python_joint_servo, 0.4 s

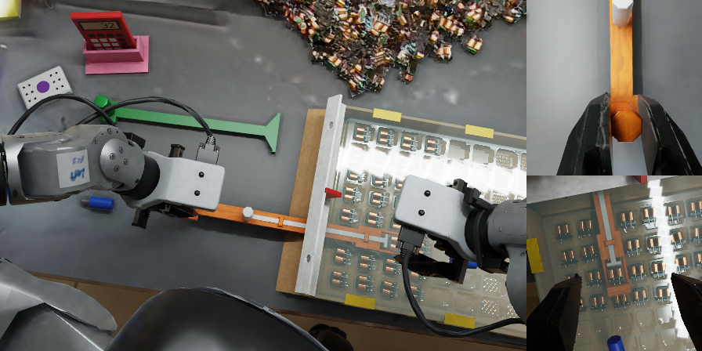R joints -58 -59 47 -14 17 38 70, 254 -92 99, -8 45 -89, 99 14 -2, 65. L joints -15 98 -32 -42 -47 34 -26, 168 150 57, 12 -44 -89, -96 -29 1, 18. Camera 100 17 724, 20 11 -97, 47 -88 0
right.servo_j([-1.004, -1.024, 0.818, -0.248, 0.304, 0.668, 1.222])
right.gripper.move(0.065)
left.servo_j([-0.254, 1.709, -0.550, -0.737, -0.820, 0.602, -0.445])
left.gripper.move(0.018)

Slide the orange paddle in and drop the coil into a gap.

right.servo_j([-1.079, -0.911, 0.747, -0.429, 0.429, 0.932, 1.152])
right.gripper.move(0.003)
left.servo_j([-0.253, 1.709, -0.549, -0.738, -0.820, 0.602, -0.445])
left.gripper.move(0.000)
